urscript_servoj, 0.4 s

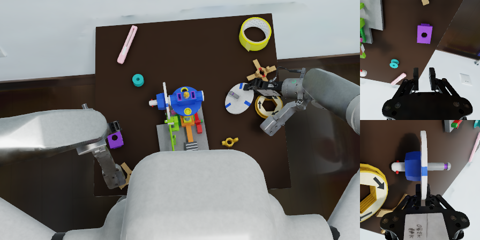R joints 59 38 -120 -49 -38 -28 -24, 464 -192 56, 29 65 -70, 21 67 71, 6. L joints -90 56 127 -125 34 9 -57, 307 200 193, 24 -1 -97, -32 94 -9, 17. Camera 10 23 1291, 28 -1 -96, -3 -100 0
servoj([1.0378, 0.6552, -2.0928, -0.8529, -0.6622, -0.4928, -0.4257]) # right
rq_move(233) # right
servoj([-1.5651, 0.9793, 2.2232, -2.1841, 0.5896, 0.1635, -0.9878]) # left
rq_move(192) # left

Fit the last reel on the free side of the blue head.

servoj([1.1969, 0.7842, -2.1059, -1.2268, -0.6928, -0.3239, -0.1293]) # right
rq_move(255) # right
rq_move(188) # left
